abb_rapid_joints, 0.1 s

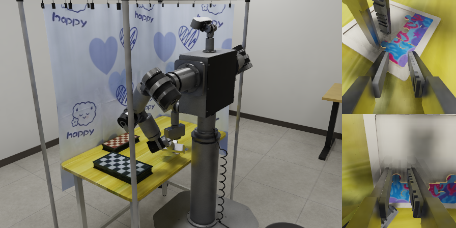R joints 145 -108 -22 60 65 -67 -77, 260 -63 19, 0 0 -100, -21 -98 0, 15. L joints -130 -102 -109 -54 52 41 -146, 227 -34 18, 26 -75 -61, -94 -33 0, 20. Camera -761 1381 901, 55 -76 -34, -81 -59 0
T_ROB_R: MoveAbsJ [145.5,-108.5,-22.2,60.4,64.5,-66.7,-77.2], vmax, fine, tool0;
T_ROB_R: g_MoveTo 15.2;
T_ROB_L: MoveAbsJ [-129.6,-101.6,-108.5,-54.1,51.6,41.4,-146.4], vmax, fine, tool0;
T_ROB_L: g_MoveTo 19.8;

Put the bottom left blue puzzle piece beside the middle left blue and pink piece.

T_ROB_R: MoveAbsJ [145.3,-108.5,-22.3,59.9,64.7,-66.1,-78.2], vmax, fine, tool0;
T_ROB_L: MoveAbsJ [-129.6,-101.7,-108.3,-54.4,50.5,41.2,-145.6], vmax, fine, tool0;
T_ROB_L: g_MoveTo 20.0;
